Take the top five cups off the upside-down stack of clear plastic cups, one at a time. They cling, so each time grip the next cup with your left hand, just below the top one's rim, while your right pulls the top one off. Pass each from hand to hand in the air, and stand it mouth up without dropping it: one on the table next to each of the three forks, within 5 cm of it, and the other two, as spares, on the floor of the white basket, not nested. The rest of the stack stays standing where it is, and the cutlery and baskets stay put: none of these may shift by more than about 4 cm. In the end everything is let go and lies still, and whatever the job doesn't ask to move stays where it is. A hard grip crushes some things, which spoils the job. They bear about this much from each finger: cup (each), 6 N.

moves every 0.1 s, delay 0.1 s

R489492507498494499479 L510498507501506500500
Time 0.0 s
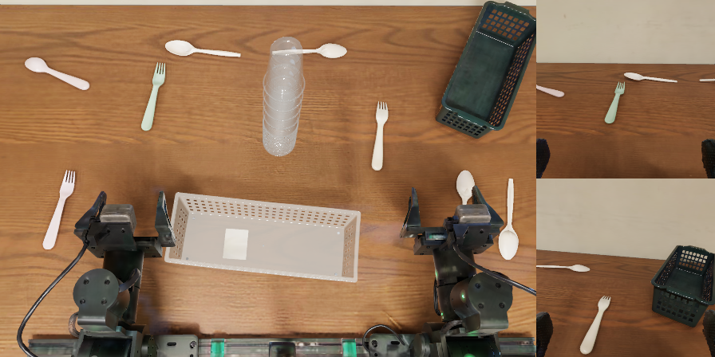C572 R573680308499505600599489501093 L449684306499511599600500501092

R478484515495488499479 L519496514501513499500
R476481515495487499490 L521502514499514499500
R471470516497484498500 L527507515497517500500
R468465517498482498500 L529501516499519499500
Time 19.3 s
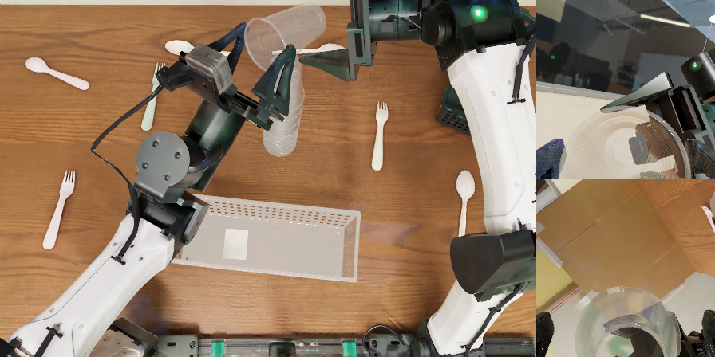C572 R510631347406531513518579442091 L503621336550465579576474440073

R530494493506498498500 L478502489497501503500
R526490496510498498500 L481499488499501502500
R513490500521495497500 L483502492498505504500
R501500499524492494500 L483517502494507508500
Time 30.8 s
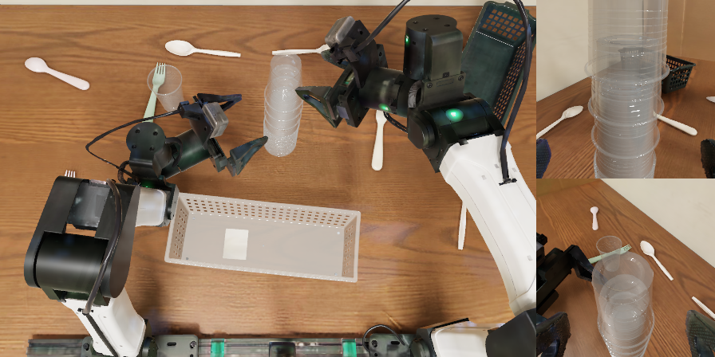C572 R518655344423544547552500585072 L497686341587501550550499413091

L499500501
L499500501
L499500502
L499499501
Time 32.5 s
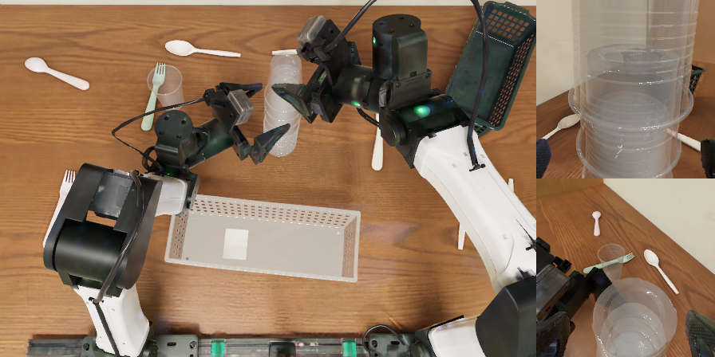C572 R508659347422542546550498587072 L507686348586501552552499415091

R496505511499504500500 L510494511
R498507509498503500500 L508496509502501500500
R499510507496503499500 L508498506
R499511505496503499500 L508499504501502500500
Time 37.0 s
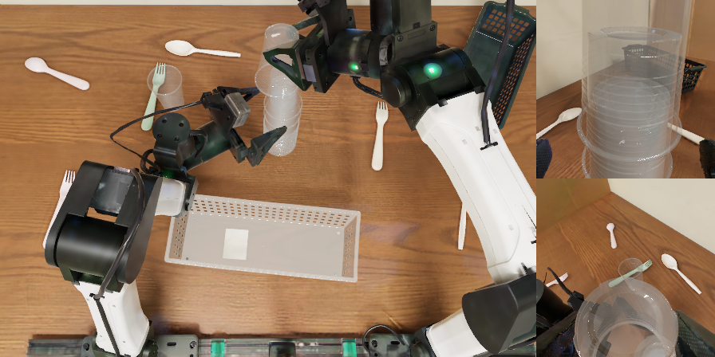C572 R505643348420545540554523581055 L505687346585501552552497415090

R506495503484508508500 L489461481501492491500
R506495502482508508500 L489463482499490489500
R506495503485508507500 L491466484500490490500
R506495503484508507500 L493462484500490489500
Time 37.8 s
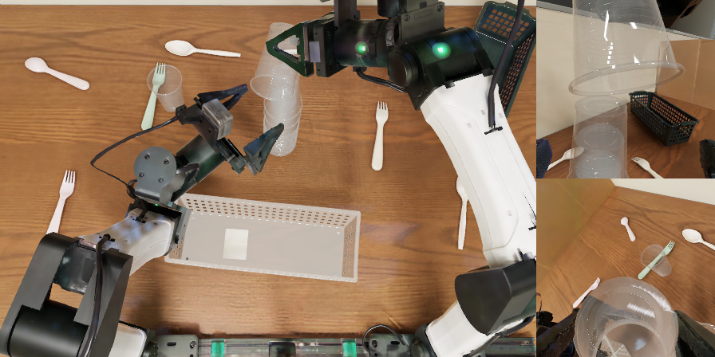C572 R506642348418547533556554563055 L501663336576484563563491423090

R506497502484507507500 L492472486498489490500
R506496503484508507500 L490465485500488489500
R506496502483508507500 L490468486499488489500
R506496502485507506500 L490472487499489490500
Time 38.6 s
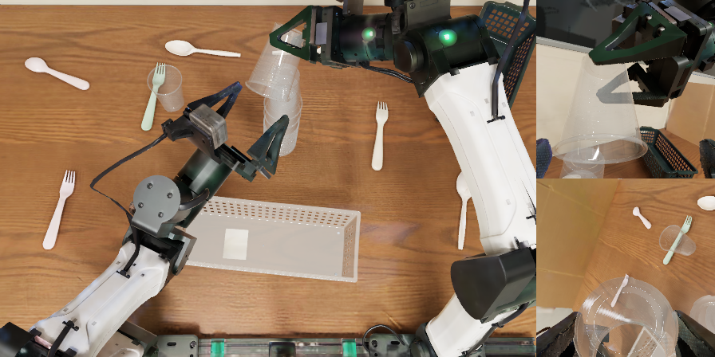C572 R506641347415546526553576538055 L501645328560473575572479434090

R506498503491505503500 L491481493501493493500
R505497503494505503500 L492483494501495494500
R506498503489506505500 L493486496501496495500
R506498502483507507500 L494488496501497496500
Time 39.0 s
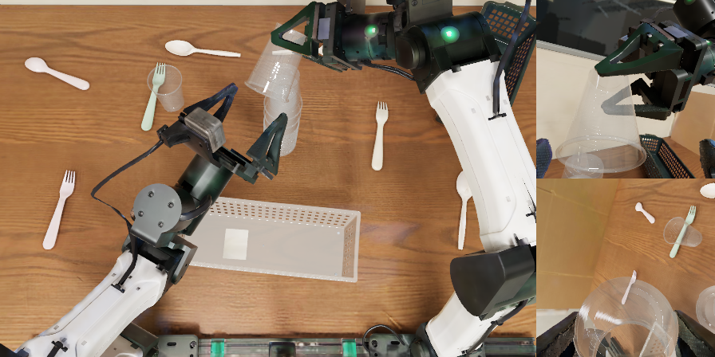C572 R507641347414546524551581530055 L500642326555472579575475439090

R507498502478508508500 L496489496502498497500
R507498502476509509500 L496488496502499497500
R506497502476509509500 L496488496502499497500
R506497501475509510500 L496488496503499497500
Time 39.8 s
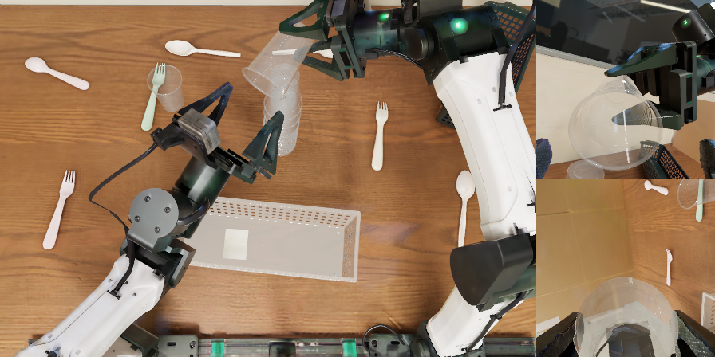C572 R508639346410539516537592486055 L498640325553470579576474440090

R506504500472509509500
R507506499471509509500
R507504499472509509500
R507504498471509509500
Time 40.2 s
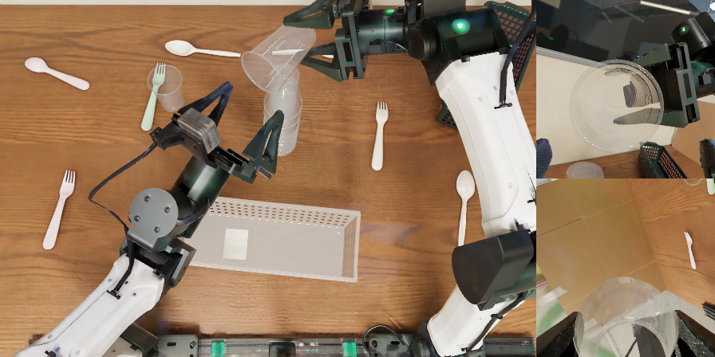C572 R509639347407534514527588461055 L498639325553470579575474440090

R507501496479507506500
R506498495487505504500
R505496496494503502500
R506495496497503501500
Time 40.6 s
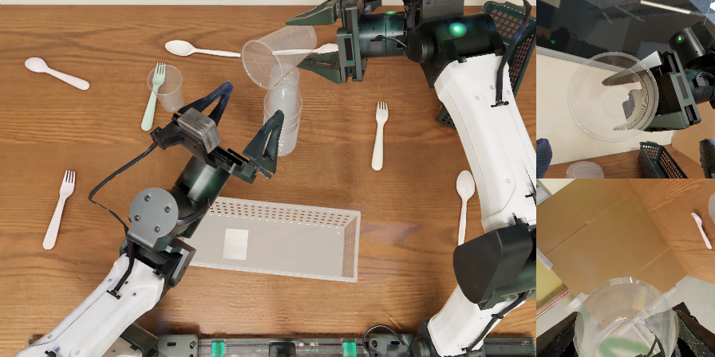C572 R509640347406531512520580443055 L498639326553470579576474440090

R506495496499503500500
R506495497
R505495497
R504495498
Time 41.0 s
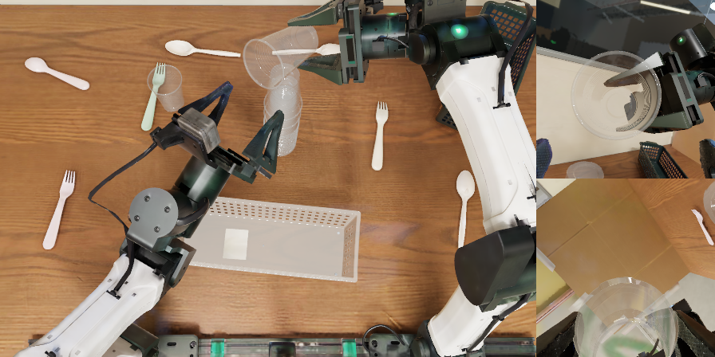C572 R510640346406531512518579441055 L498639325553470579575474440090

R502498500
R501501501
R501503502
R501503502
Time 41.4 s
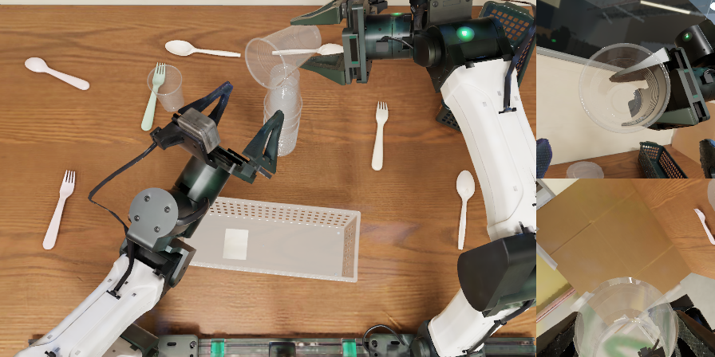C572 R510639346406531513518579442055 L498639325553470579575474440090

R500501502
hold
hold
hold
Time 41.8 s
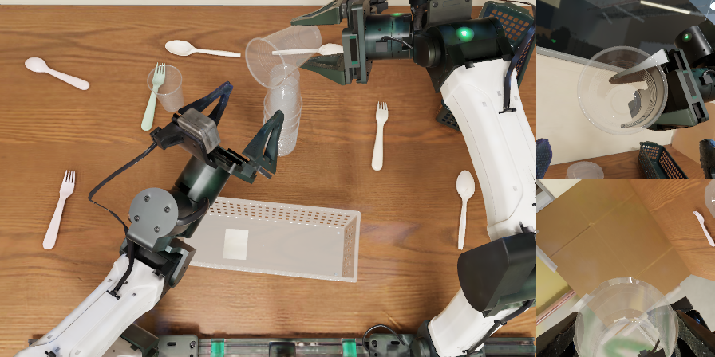C572 R511639346406531513518579442055 L498639325553470579575474440090

hold
L502492506504499497500
L503485513507497494500
L507492519505498496500
L509506523
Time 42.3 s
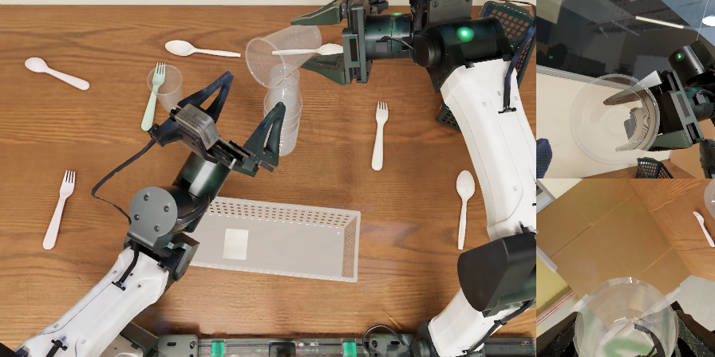C572 R511639346406531514518579442055 L499634327551462577575475438090

L509506521
L509499518
L506493515
L503493515498499501500
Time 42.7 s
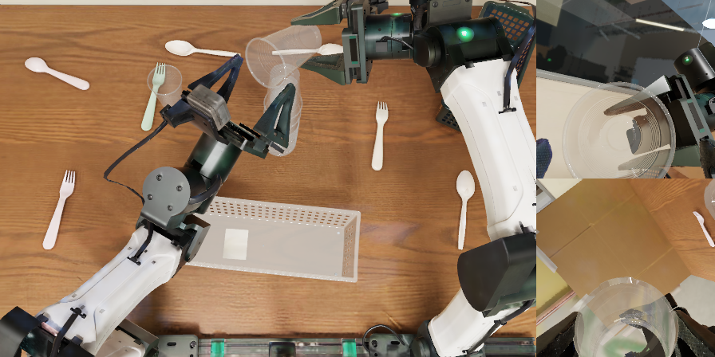C572 R511639346406531514518579442055 L502632332551461577575475438090

L501498514496499501500
L500502513496499501500
L498505510497499501500
L497507508
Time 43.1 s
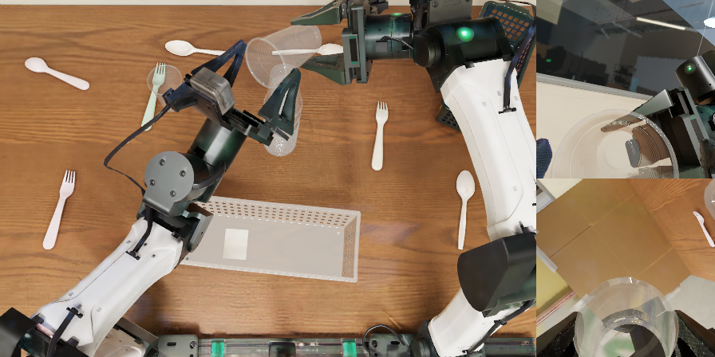C572 R511639346406531514518579442055 L503629335551462577575474439090

L498508507
L499508507
L499508507
L499508507
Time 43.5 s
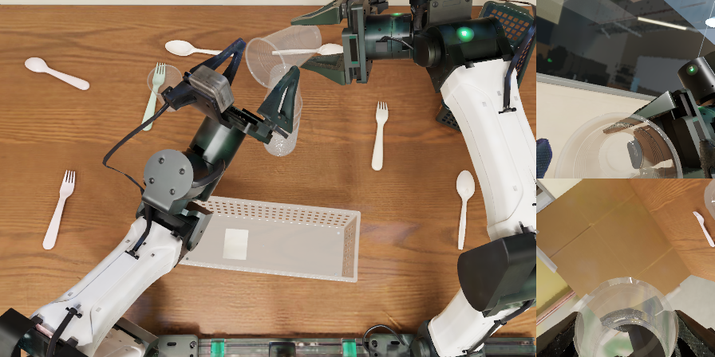C572 R511639346406531514518579442055 L503629336550462578575474439090

L499508505
L499505503
L500503501
L500502501
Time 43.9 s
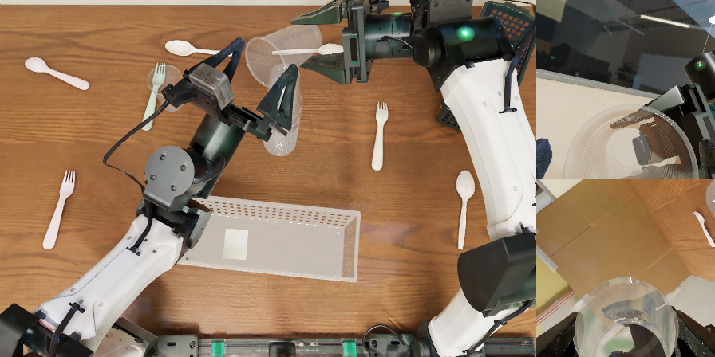C572 R511639346406531514518579442055 L502631337550464579576474440090

hold
hold
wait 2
L500501500500500500481
L500501500500500500481
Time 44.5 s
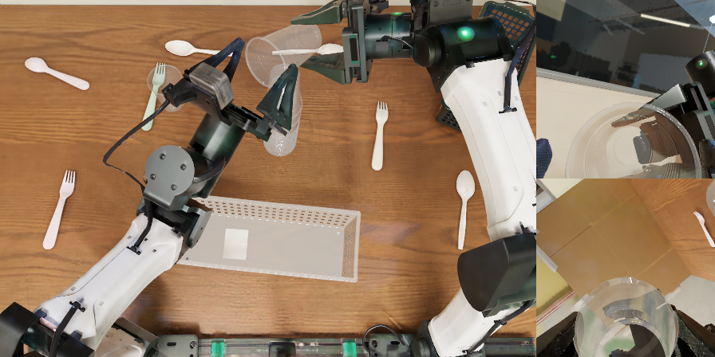C572 R511639346406531514518579442055 L502631337550464579576474440085

L500501500500500500491
hold
hold
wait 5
R500501499500499501538
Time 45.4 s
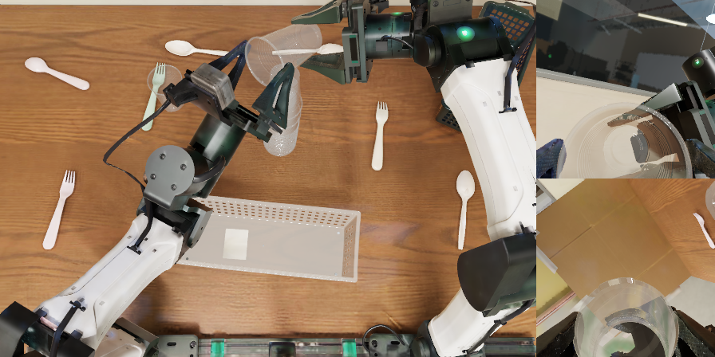C572 R511639346406532514518579442055 L503631337551464578575474439073

R500500499500499501538
R500501499500500500518
hold
R500502500
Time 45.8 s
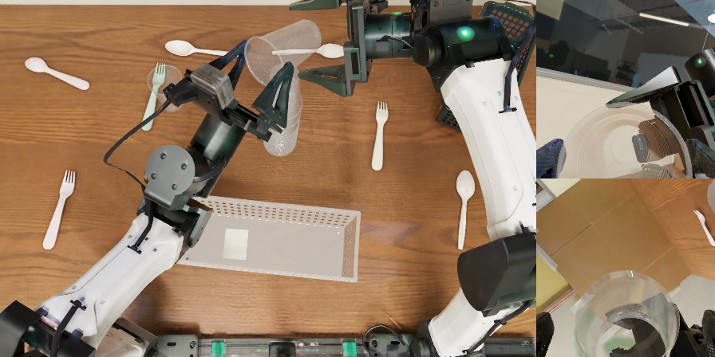C572 R511639346406531513518579442091 L503631337551464578575474440073

R500502500
R515498497502500499500
R529494494504500498500
R530490495507500498500
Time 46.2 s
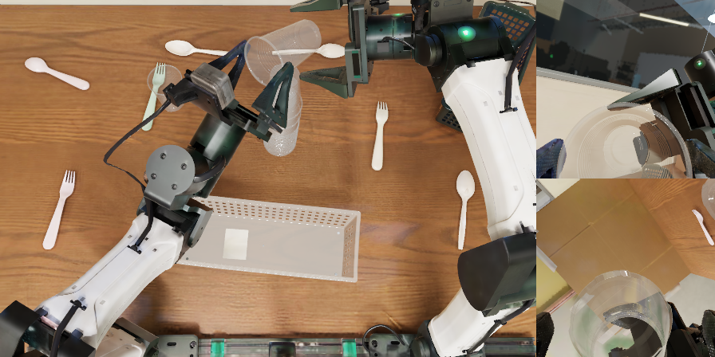C572 R513640345406532513518577439091 L503631337551464579575474440073

R522483497519498496500
R514483493525496494500
R513484491529495492500 L500503491498500502500
R516482491531496490500 L499507483496501504500
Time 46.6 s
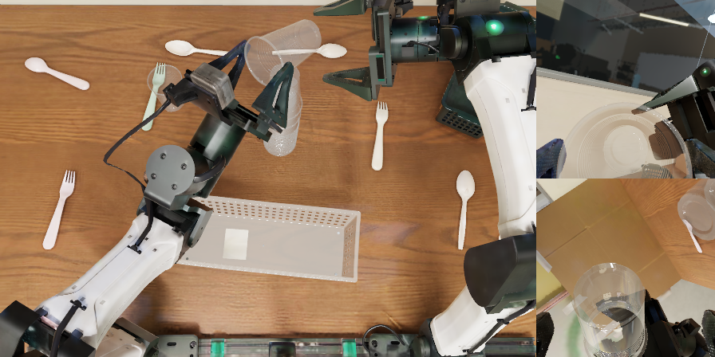C572 R519640345407534515522582447091 L503631337551465579575474440073

R518481490533497489500 L509515484494502508500
R518481490533498488500 L521518489493503511500
R518484489533498487500 L531527495492504514500
R518489489531498487500 L533525498492504515500
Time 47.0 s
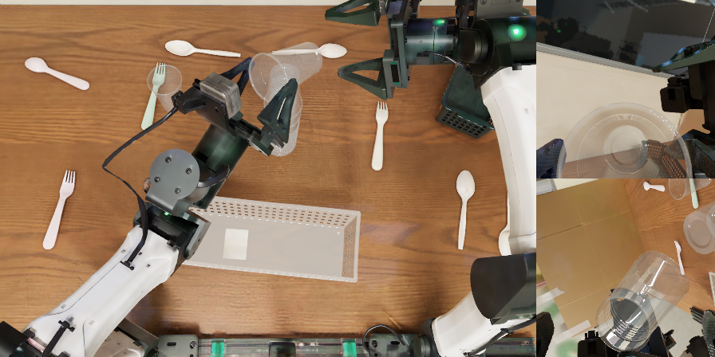C572 R524636343409536521530591473091 L506638334555478581576474441073

R518494491529499487480 L534521502493503515500
R519495492529499487480 L535518504494503514500
R518495492528499487490 L535515504495503514500
R518494491529499486500 L534517505494503514500
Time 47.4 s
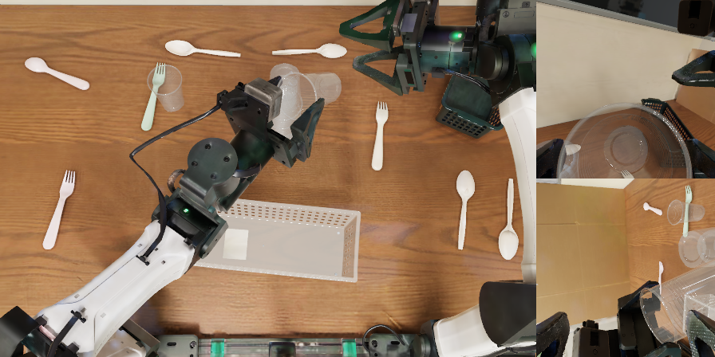C572 R528634340412538529540592499072 L516650335561499580578478441073

R518493491529499486500 L534517506494503514500
R518494491529499486500 L534517506494503513500
R518494491528499487500 L534518507494504513500
R518495491527499487500 L534519508494504513500
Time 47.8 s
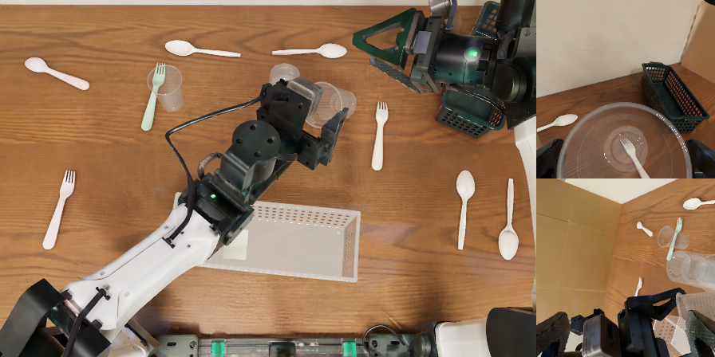C572 R533632338416538538549584525072 L526660336562519576578483440073

R518495491527499487500 L533519509494504513500
R517495490527499486500 L533520509493504513500
R517495490527499486500 L532521511493505513500
R517495490527499486500 L532521512493505513500
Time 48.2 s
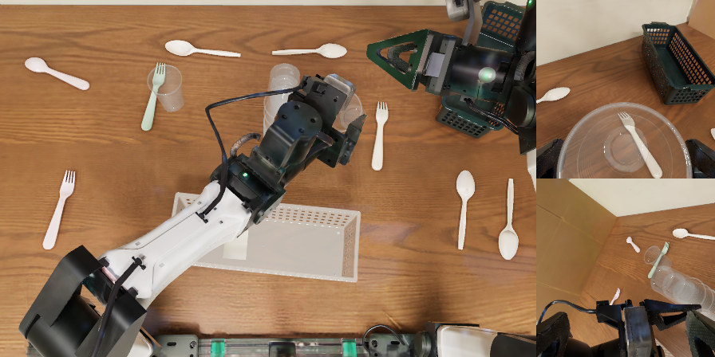C572 R537630336418535546556569547072 L535671340560538570579488439073

R517496491527499487500 L530522513493505513500
R516496491527499487500 L530523513493506513500
R516496490526499487500 L529524514493506513500
R515496489525498487500 L529525515493507512500
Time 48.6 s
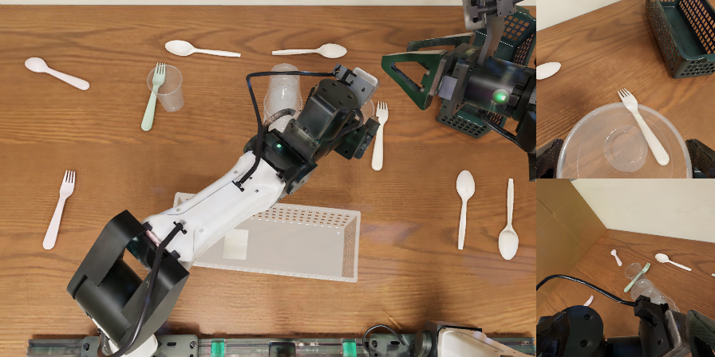C572 R542628334421530554561547564072 L542682345554556563579493439073

R513495488524498488500 L526523514494507511500
R510496489522497490500 L523520513495507509500
R508497489518497492500 L520515511496506508500
R505499491511498494500 L517507505498506504500
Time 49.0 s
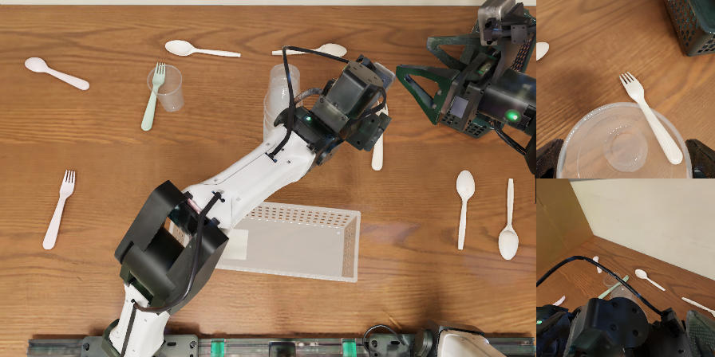C572 R547627333424524560564523573072 L547692350547569555578497437073

R504499492509498495500 L515505504498505503500
R504498493509499496500 L513505503498505504500
R505499493509499496500 L513507505498505503500
R504499492508499496500 L511509504498505503500
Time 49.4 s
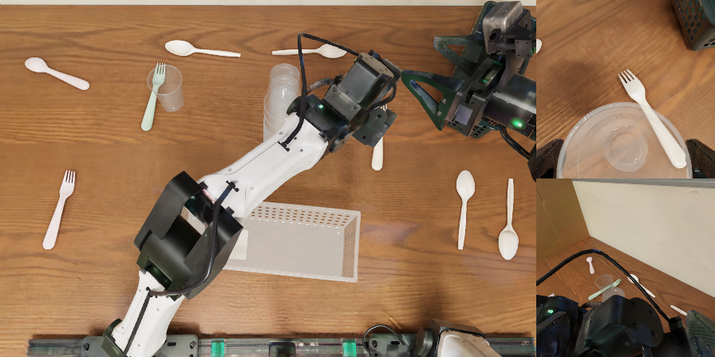C572 R548626332424521561564513576072 L549695352545573552576499436073

R503499493507499497500 L510508503497505503500
R503499493507499497500 L509507504497504503500
R503499493506499497500 L509505505498504502500
R503499494506500497500 L508506505498504502500
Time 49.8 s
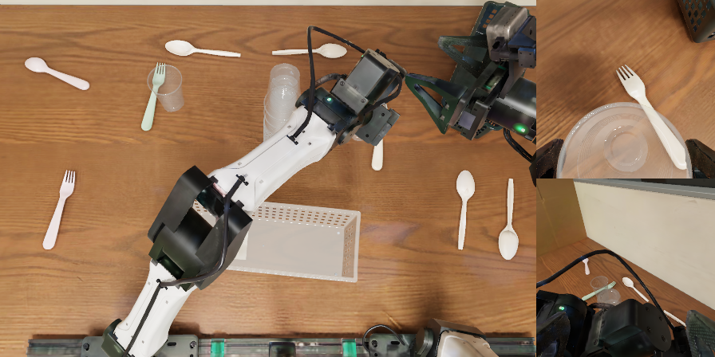C572 R549626331423519561563506577072 L551698354543576548575500434073

R502500495504500498500 L506504503499503501500
R502500495 L505502502
R502501495 L505501501
R501501495 L505500501
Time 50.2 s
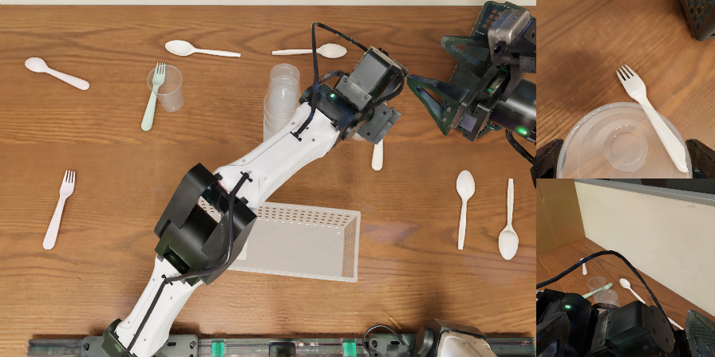C572 R550625331423518562563503577072 L552699354542578547575500434073

R500501496 L505500501
R500500498 L505500501
L504501500
L502502499
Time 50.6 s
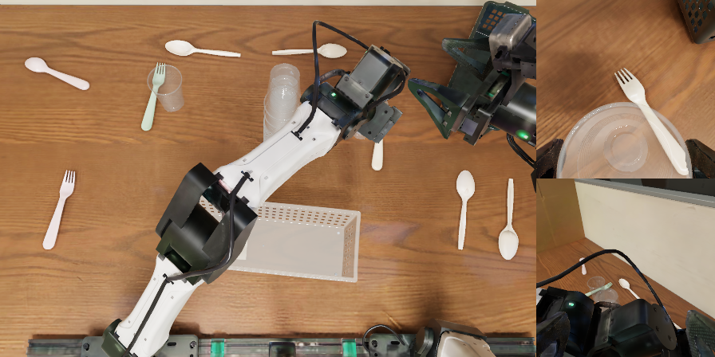C572 R550625330424518562563501577072 L552698355543577547574500433073

L501502499
hold
hold
hold
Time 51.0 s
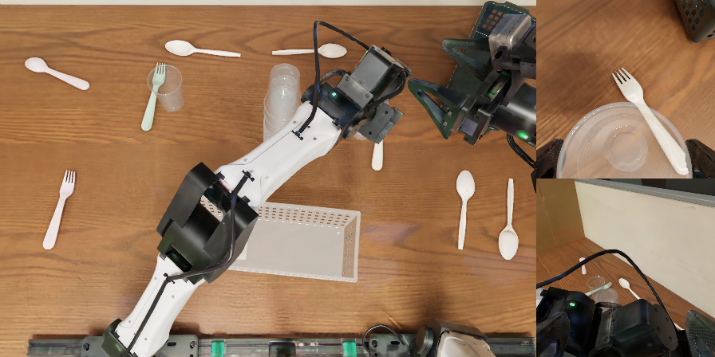C572 R550625330424518562563501577072 L553699355543577546573500432073

L509495508501500502500
L518491515502500503500
L517491514503500501500
L507503502502500501500
L497512493499500503500
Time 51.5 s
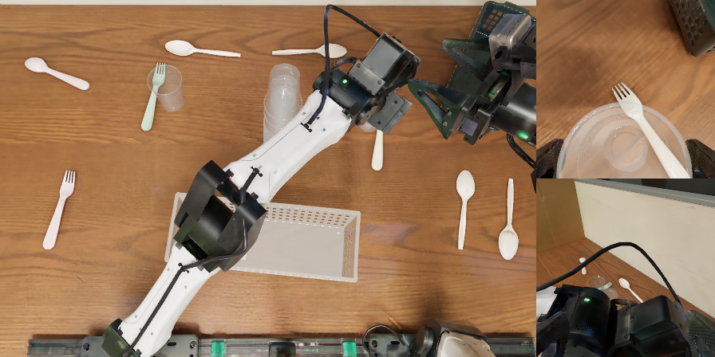C572 R550625330424518562563501577072 L557697359543578546573500432073

L493518490498500504500
L493516489498500504500
L496511492
L499504494
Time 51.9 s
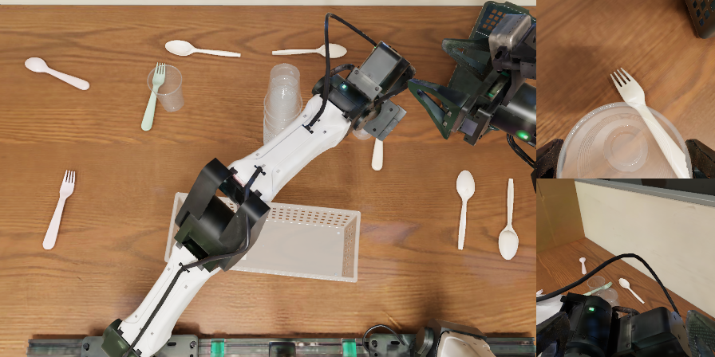C572 R550625330424518562563501577072 L555704357540581543573500431073

L499504495
L499502494
L500501495
L500502496
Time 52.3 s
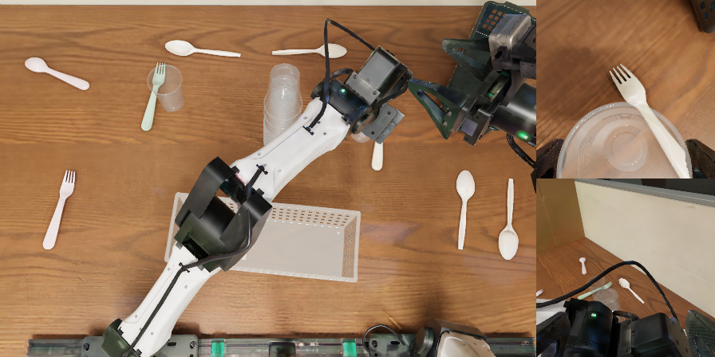C572 R550625330424518562563501577072 L555706357540581543573500431073

L500505496502500500500
L499507495
L499505494
L499500495
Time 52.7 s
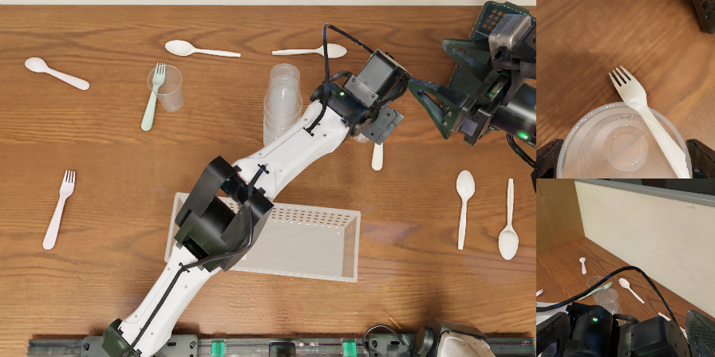C572 R550625330424518562563501577072 L555708357541580544573500431073

L499498495
L500498495
L500498495
L500498495
L498498496
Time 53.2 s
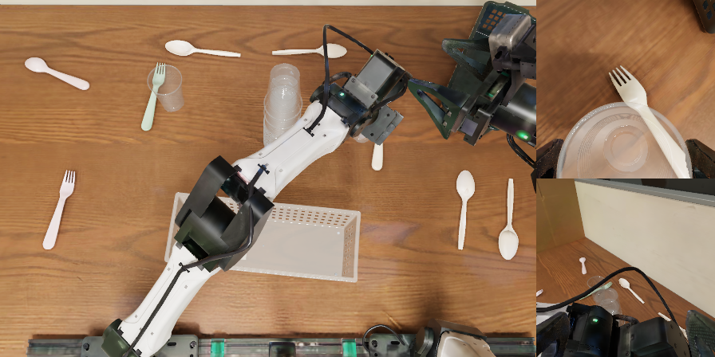C572 R550625330424518562563501577072 L555708358541580544573500431073

L498498496
L498498496
L499498498
L500497499
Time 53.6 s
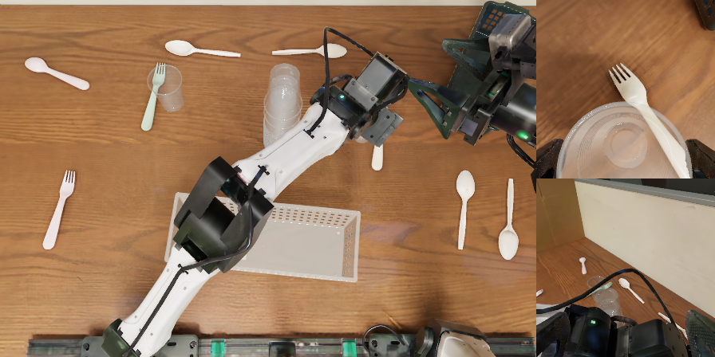C572 R550625330424518562563501577072 L555708357540580545573501431073

L500497500
L500497500
L500497500
L500497500
L500497500
L500497500
L500497500
L501498500
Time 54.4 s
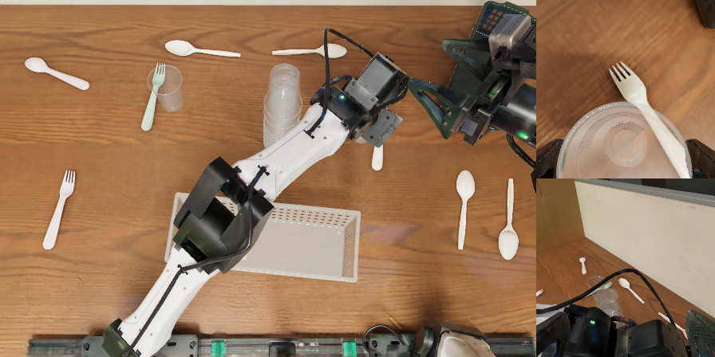C572 R550625330424518562563501577072 L555708356540580545573502432073

L501498501500500499519
L501497501500500499519
L501492501501500499510
L501487501
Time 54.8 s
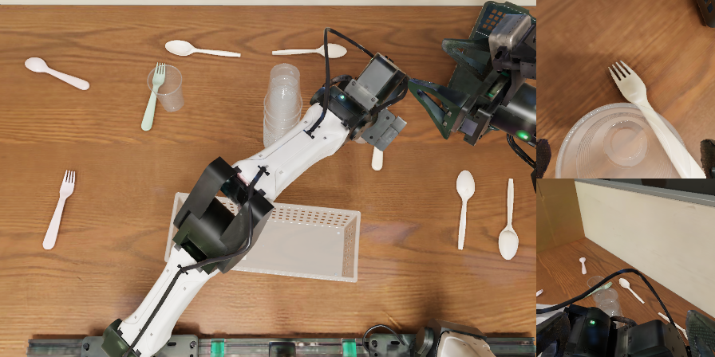C572 R550625330424518562563501577072 L555709356540580544573502432091

L501478501
L502470502502500497500
L501459496507501493500
L497451489510502490500
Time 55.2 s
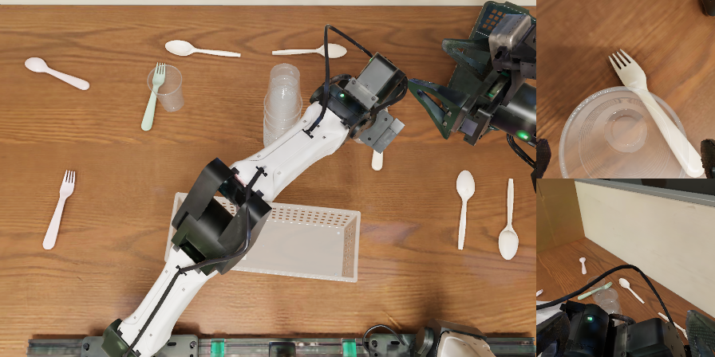C572 R550625330424518562563501577072 L553707355539582543573502432091

L492453480510503490500
R495507503500499499500 L488471473509504491500
R489514505499498498500 L484491467508505492500
R484519508498498497500 L480505462506506493500
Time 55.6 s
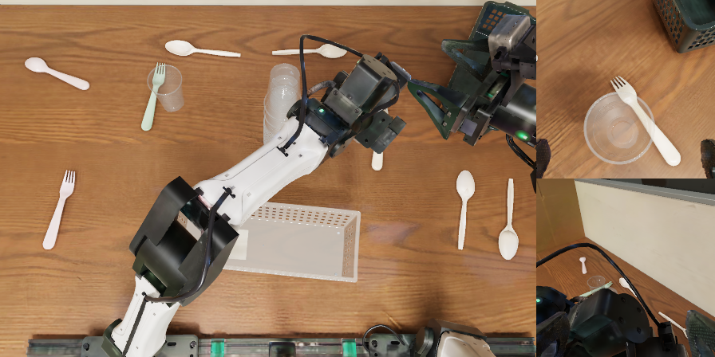C572 R550626330424519562563502578072 L550690349549569553572502430091

R486515508499499496500 L486508472503505496500
R487517510499500496500 L483503475504505495500
R486520512499499495500 L480498476506506492500
R483523513498499495500 L473498471506507492500
